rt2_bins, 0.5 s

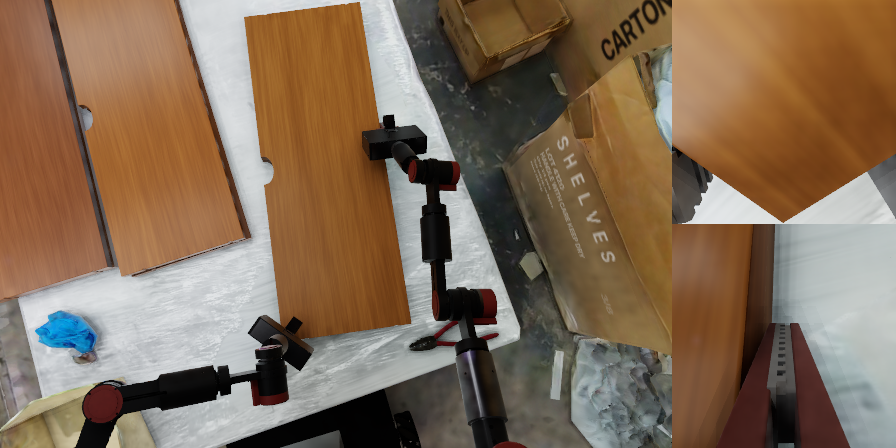R 709 -446 26, 64 -2 -77, -12 -99 -8, 0. L 256 -66 26, 0 -2 -100, -77 -64 1, 51. Camera 326 -212 1191, 14 -4 -99, -28 -96 0

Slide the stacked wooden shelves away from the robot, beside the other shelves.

0 135 130 129 127 128 135 255 124 119 129 125 128 136 79
